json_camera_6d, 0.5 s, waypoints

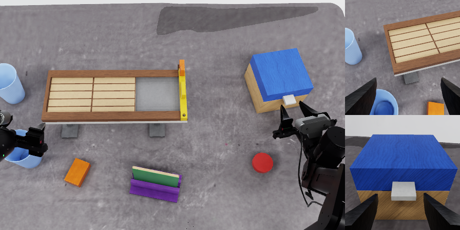R 331 -21 951, -22 -75 62, 98 -18 12, 53. L -321 20 749, 15 -39 91, 97 22 -7, 72. Camera 928, 4 -43 -90
{"right": {"position": [0.331, -0.021, 0.951], "rotation": [-0.018, -0.637, -0.771, 0.976, -0.178, 0.125], "gripper": 0.053}, "left": {"position": [-0.321, 0.020, 0.749], "rotation": [0.176, -0.893, -0.414, 0.973, 0.222, -0.066], "gripper": 0.072}}

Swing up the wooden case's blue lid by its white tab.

{"right": {"position": [0.329, -0.036, 0.962], "rotation": [-0.012, -0.633, -0.774, 0.981, -0.159, 0.115], "gripper": 0.054}, "left": {"position": [-0.321, 0.020, 0.749], "rotation": [0.176, -0.893, -0.415, 0.973, 0.222, -0.065], "gripper": 0.072}}
